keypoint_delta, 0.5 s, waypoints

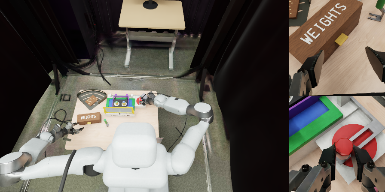R -9 1272 688, -48 79 39, 64 1 77, 23. L -503 1250 440, 46 70 55, 77 0 -64, 59. Camera 1366, 2 86 51, 100 -2 0

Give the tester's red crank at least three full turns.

R528500534477500471523500529 L500499502503503495496503501
